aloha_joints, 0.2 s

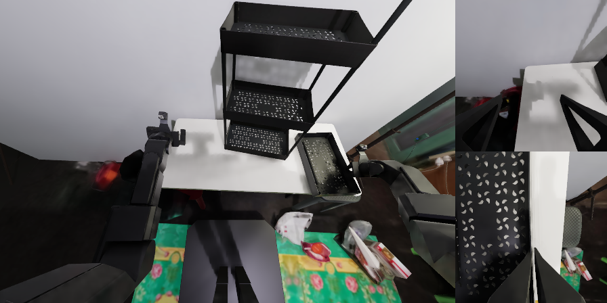R joints -16 39 -2 -36 -24 34 38, 488 -556 35, 36 3 -93, 4 -100 -2, 3. L joints 7 -10 -1 86 0 1 -34, 615 278 176, 85 10 -52, 2 -99 -16, 99. Torso joints 21. Base. Camera 218 26 685, 50 0 -87, 0 -100 0
[0.115, -0.166, -0.013, 1.493, 0.005, 0.012, -0.594, 0.99, -0.274, 0.677, -0.042, -0.629, -0.411, 0.594, 0.672, 0.03, 0.021, 0.000, 0.000, 0.000]

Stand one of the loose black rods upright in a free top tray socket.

[0.115, -0.166, -0.013, 1.493, 0.005, 0.012, -0.594, 0.99, -0.296, 0.704, -0.018, -0.575, -0.390, 0.643, 0.633, 0.00, 0.021, 0.000, 0.000, 0.000]
